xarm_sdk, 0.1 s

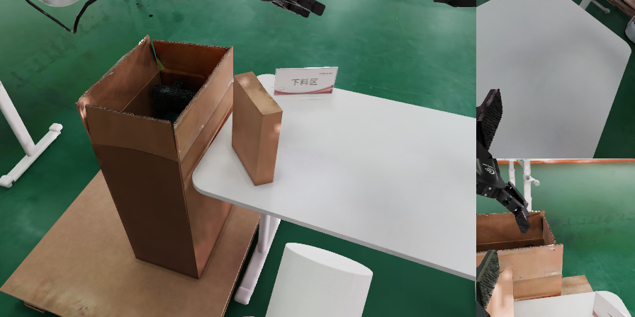R 388 -47 493, 21 97 -11, 98 -20 5, 97. L 337 137 420, 24 -89 -38, -80 -41 45, 97. Camera -421 16 756, 65 26 -71, 37 -93 0
right.set_servo_cartesian([388.2, -46.9, 492.8, 153.7, -83.1, 104.3])
right.set_gripper_position(850)
left.set_servo_cartesian([337.2, 136.7, 420.1, 130.3, -53.9, -19.3])
left.set_gripper_position(850)

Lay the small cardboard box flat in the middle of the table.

left.set_servo_cartesian([331.1, 157.0, 406.2, 131.4, -44.9, -17.1])
